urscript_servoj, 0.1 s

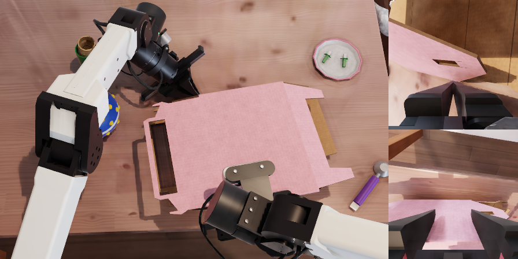R joints 64 85 55 -49 19 54, 170 -73 104, 36 4 -93, -14 99 -1, 55. L joints -22 159 142 -72 44 -30, 443 3 13, -25 -66 -71, -26 75 -61, 0. Camera -2 29 885, 39 -2 -92, -4 -100 0
servoj([1.1108, 1.4803, 0.9567, -0.8626, 0.3268, 0.9445]) # right
rq_move(94) # right
servoj([-0.3763, 2.7708, 2.4812, -1.2528, 0.7716, -0.5311]) # left
rq_move(255) # left

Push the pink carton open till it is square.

servoj([1.0720, 1.4991, 0.9838, -0.8443, 0.3331, 0.9073]) # right
rq_move(91) # right
servoj([-0.3764, 2.7708, 2.4812, -1.2539, 0.7712, -0.5311]) # left
